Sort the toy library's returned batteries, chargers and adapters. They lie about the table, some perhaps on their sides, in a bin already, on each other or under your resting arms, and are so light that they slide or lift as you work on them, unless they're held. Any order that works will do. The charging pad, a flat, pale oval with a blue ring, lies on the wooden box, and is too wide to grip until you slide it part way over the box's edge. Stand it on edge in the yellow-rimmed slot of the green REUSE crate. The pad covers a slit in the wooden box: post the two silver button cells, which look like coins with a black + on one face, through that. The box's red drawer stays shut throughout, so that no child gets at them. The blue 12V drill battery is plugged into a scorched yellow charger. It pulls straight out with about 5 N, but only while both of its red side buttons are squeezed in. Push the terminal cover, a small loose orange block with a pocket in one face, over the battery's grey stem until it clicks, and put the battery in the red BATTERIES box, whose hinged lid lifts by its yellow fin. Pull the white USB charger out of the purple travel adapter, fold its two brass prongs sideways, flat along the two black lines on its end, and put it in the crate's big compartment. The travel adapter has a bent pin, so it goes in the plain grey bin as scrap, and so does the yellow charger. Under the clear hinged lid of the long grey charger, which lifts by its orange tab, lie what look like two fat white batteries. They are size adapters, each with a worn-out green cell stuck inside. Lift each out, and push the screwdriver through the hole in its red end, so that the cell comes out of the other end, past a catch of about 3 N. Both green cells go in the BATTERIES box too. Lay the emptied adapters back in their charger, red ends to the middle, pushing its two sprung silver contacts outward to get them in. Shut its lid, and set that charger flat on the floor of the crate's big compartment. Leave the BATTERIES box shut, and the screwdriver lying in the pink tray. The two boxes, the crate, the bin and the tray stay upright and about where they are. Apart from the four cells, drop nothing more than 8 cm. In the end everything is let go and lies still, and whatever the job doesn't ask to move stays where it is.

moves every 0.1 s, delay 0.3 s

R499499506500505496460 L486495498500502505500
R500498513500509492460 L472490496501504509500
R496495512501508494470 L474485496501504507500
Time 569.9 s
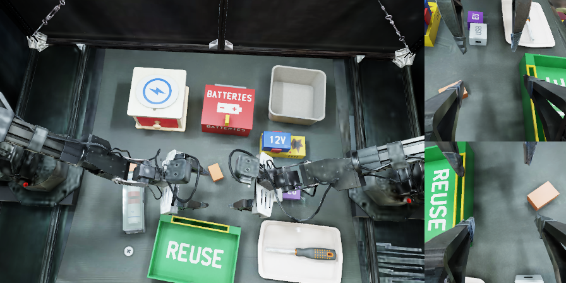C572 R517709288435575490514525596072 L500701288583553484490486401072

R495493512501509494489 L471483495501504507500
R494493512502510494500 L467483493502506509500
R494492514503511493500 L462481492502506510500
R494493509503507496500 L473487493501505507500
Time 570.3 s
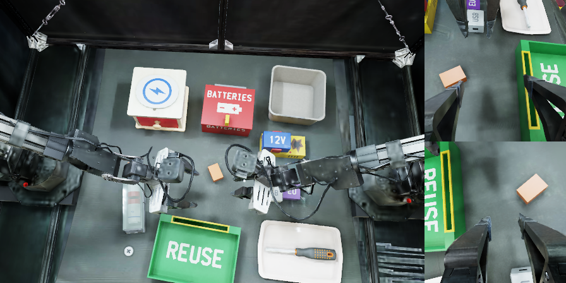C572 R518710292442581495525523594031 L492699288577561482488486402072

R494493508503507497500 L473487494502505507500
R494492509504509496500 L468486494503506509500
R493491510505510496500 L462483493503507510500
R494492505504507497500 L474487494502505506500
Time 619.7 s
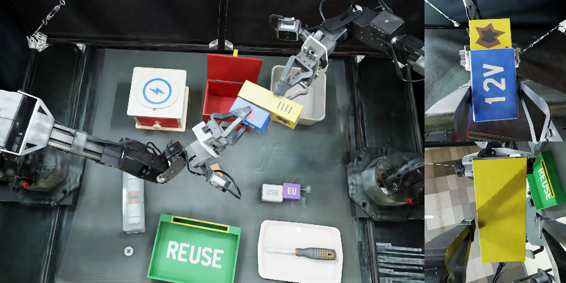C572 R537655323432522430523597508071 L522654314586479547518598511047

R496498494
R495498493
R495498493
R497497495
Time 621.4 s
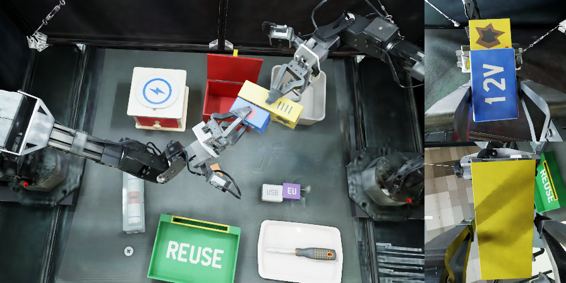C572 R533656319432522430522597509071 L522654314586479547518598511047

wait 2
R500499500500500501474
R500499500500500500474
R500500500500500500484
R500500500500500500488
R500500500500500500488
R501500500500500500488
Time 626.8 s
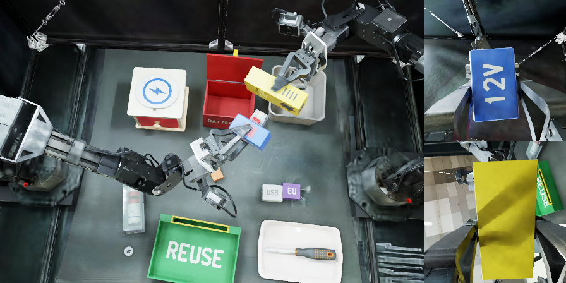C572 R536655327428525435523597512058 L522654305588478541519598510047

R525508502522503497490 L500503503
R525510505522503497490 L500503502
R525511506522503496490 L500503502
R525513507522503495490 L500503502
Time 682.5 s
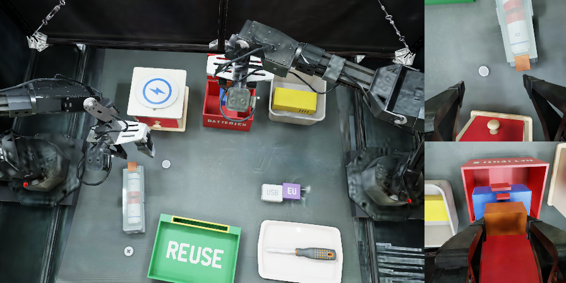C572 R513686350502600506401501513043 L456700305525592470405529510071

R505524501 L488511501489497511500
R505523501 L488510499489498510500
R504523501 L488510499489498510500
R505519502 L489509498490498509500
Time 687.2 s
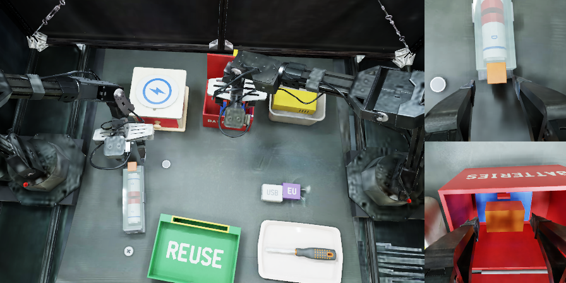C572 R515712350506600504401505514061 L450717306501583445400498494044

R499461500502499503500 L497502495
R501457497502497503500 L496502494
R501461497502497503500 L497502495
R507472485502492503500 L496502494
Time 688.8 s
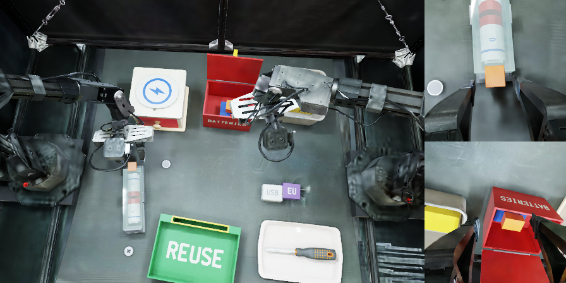C572 R525691329497599511401499483061 L449718305501583444400497495044

R505501490501495500500
R504501490501495501500
R504501490501495501500
R504501491501495501500
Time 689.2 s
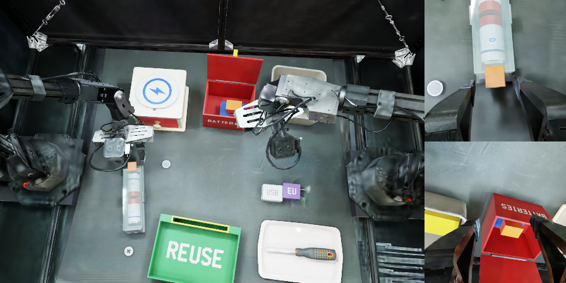C572 R527692326495599512403498477061 L449718305500583444400497495044

R502501494501497500500
R501500496
R501500497
R500500497
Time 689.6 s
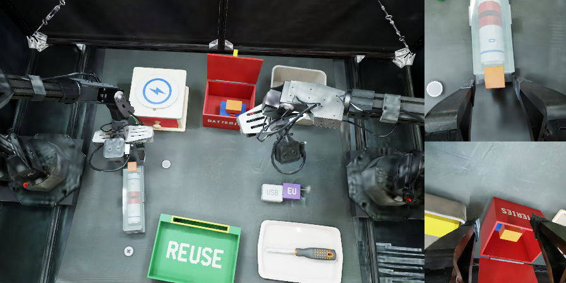C572 R528692323494599512403497474061 L449718305500583444400497495044

R500500497
R500500497
R500500497
R500500497
R500500498
hold
R501499498
R501500498
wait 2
L500500500500500499472
L500500500500500499472
L500500501500500500484
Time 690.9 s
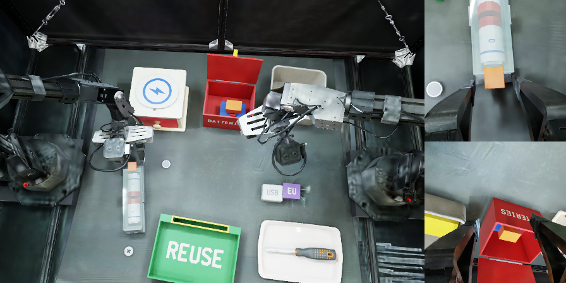C572 R528692322494599513404497473061 L449718305500583444400497495044

L501500501500500500493
L501500501501500500493
L500500501500499500493
hold
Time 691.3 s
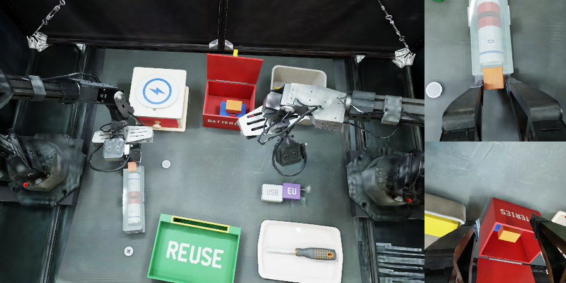C572 R528692322494599513404497472061 L449718304500583444400497495023

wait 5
R507504487501494501500 L500495500503503500490
R514507475502488502500 L500490499507507500490
R516507470502486503500 L500487498508508500504
R517508468503485503500 L501484498510511499500
R519510468503485502500 L501482498511513499490
R517510470503486502500 L502481497511513499490
R518510470503486502500 L502480497512513498504
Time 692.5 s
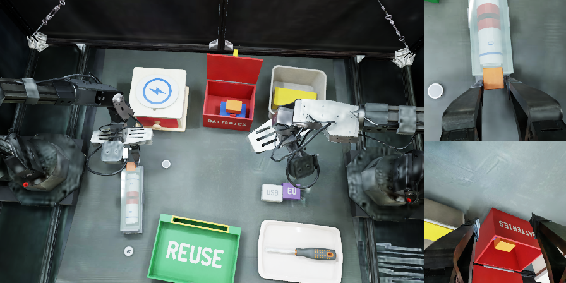C572 R533694313490598514408496460061 L448715304497586449400496500023

R519511469503485502500 L502480497512513498500
R518511470503485502500 L502481497511513497490
R518511469503485502500 L501481496512513497490
R518512468503485502500 L501480496512513496504
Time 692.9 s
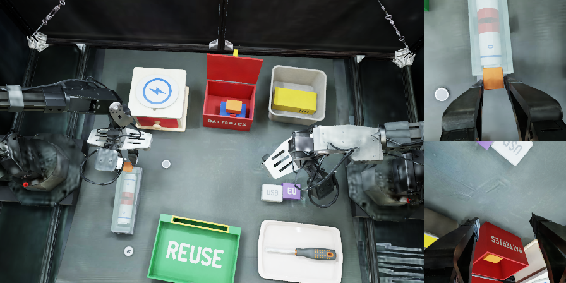C572 R539696301484598515417495444061 L447710302491592462401496513023

R517511470503486501500 L501481496511512496500
R518512470503486501500 L501480495512510496490
R519512468503486501500 L500478494514510495490
R518511470503486502500 L501479493513509495504
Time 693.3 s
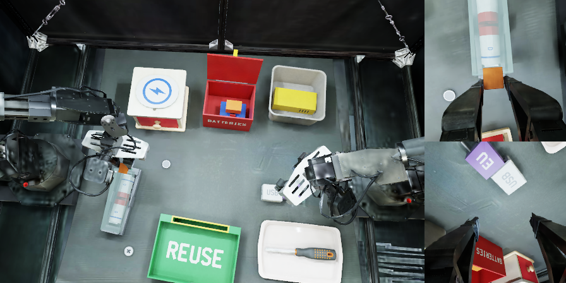C572 R545699289478596515430495429061 L446705299489596475404496526023

R518512470503486501500 L500478491514507494500
R519513469503485501500 L501476489516504493490
R518512471503486501500 L501477489515504493490
R518512469503486502500 L500478487515503494504
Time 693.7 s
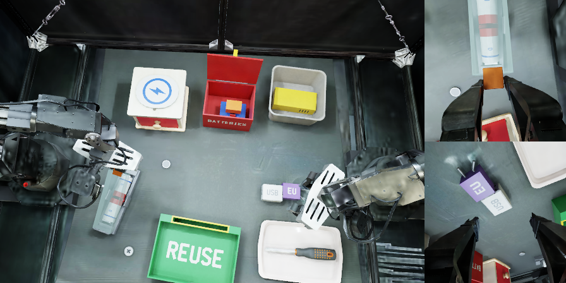C572 R552702276472595513444495417061 L444700296491599490406495535023

R519513468504485502500 L499478486516502493500
R519512470504486501500 L500479486515503493490
R519514470505485501500 L500481485515503494490
R519515469505485501500 L499481483516502494504
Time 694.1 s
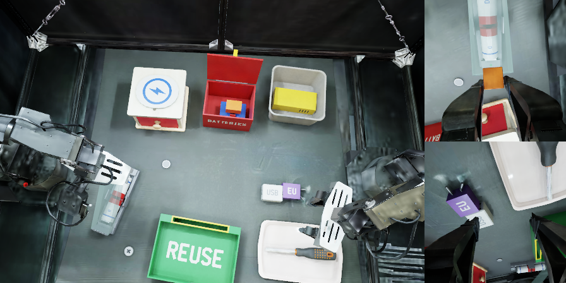C572 R558705264467594511459496409061 L442694291498600508406495535023

R518514471504486501500 L500482483515502494500
R517519474504487501500 L498481479517503493490
R516526477504488501500 L497480475520502492490
R510520485504492500500 L496481471522502491504
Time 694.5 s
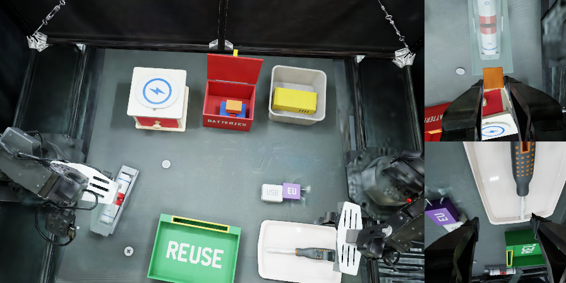C572 R564707253463593508475498403061 L439689286503597523406495534023

R505513495503497499500 L495483469523503491500
R501507500 L494485468523502491490
R500506501 L493487466522502491490
R500506502 L492490465522502491504
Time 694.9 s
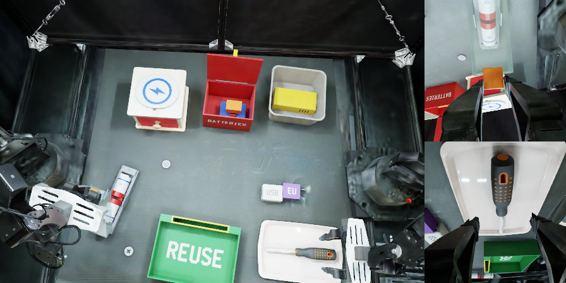C572 R570712244460592504490500401061 L436684277512588547406495533023

R500505502 L493493465521502491500
R500505502 L496496475514502494490
R500505501 L496498478512502495490
R500505502 L496499478511501495504
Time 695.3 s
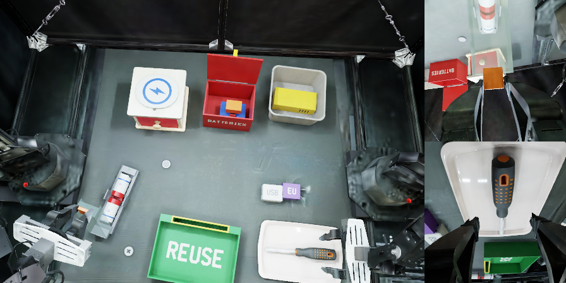C572 R570713244461592505490500401061 L433682268519572566405496532023

R500505502 L495500477511501495500
R500505501 L497500482508501496490
R499505501 L498501485506501497490
R500505501 L499502487506501497504
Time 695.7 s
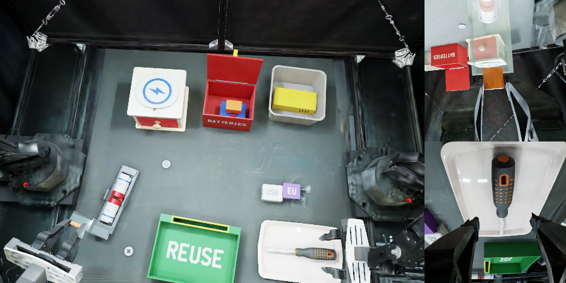C572 R570713244461592505490500401061 L430681260525556579405496532023

R500505501 L499502487505501497500
R500505502 L499502488505501497490
R500505502 L500502489504501497490
R500505502 L499502489504501497504
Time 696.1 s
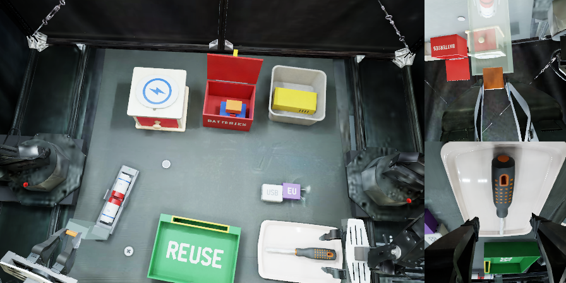C572 R570713244461592505490500401061 L428682256526547584405496532023

R500505501 L500502490503501498500
R500505501 L501502493502501498490
R500504501 L502502495
R500503501 L502501496499501499504
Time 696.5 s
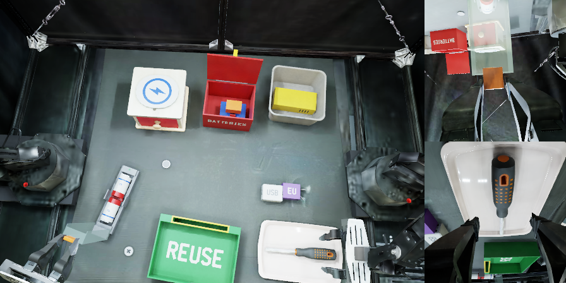C572 R570713244461592505490500401061 L427682254528542587405497532023

R500503501 L502501497
R500503501 L502501497498501499490
R499502501 L502501497
R499502500 L502501497499501499504
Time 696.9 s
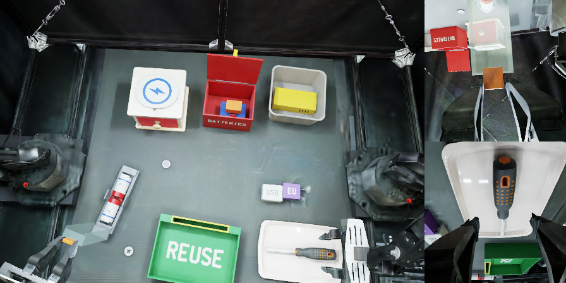C572 R570713244461592505490501401061 L427683253528539587405497532023

R500502500 L503501497
R500502500 L502501497499500499490
L502501497
R500502501 L503501497499501499504
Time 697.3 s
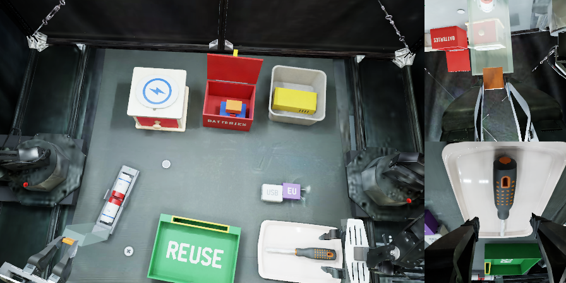C572 R570714244461592506490502401061 L427683253528539587405497532023

L502501497
L502501497499501499490
L503501497
L502501497499501499518
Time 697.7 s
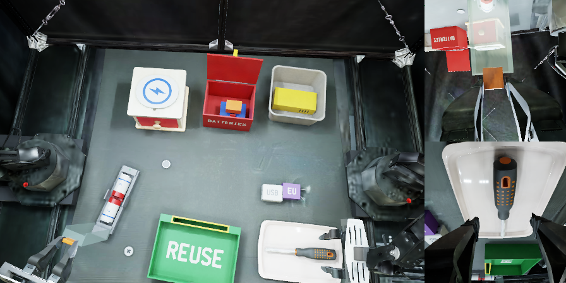C572 R570714244461592506489502401061 L427683252528539587405497532023

L503501497498501499518
L503500498499501499512
L503498498
L503498498
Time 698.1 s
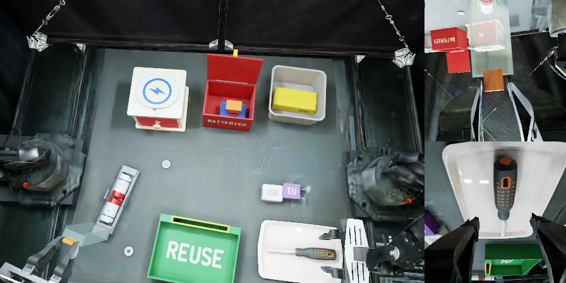C572 R570714244461592506489502401061 L427683252528540587405496532033

L502498498
L502498498
L503498498
L503498499
L503498499
L503498498
L500492491496501500500
L496485483493502503500
L498484488487503506500
L501486497482504508500
L504489506478505509500
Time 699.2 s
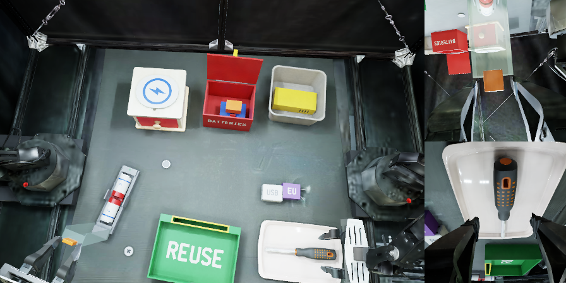C572 R570714244461592506489502401061 L427684252528541587405496532039

L507493513478504509500
L509496518479503509500
L509497519479503509500
L509498520479503509500
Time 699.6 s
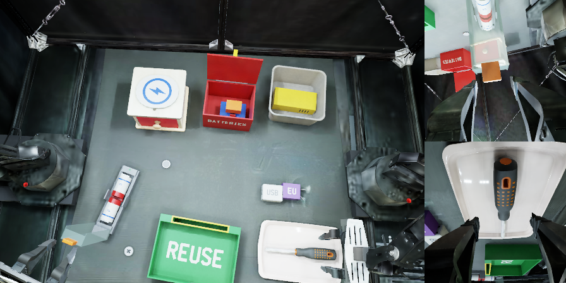C572 R570714244461592506489502401061 L425680250525561575408490538039

L509499520479503509500
L509502520479502509500
L509504520479502509500
L510507522479501509500
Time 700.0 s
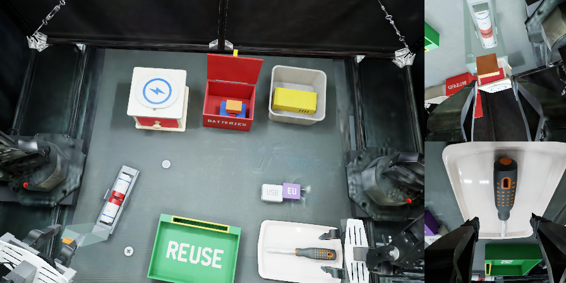C572 R570714244461592506489502401061 L427679257517580557412486545039

L510510523479500508500
L511517525480497507500
L511524526481496505500
L509520520486496503500
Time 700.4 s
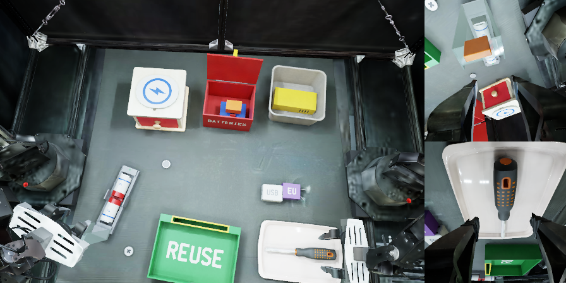C572 R570714244461592506489502401061 L429680263507592539415485551039

L508522518488494502500
L509526518489494502500
L511531522488492501500
L508521516492494500500
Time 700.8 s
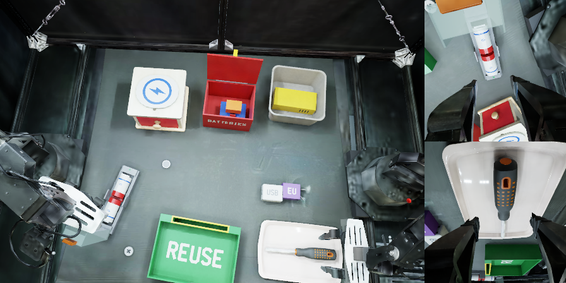C572 R570714244461592506489502401061 L433687273497599516414489550039

L508521516492494500500
L507524516492495501500
L509526520491493502500
L507523517493494502500
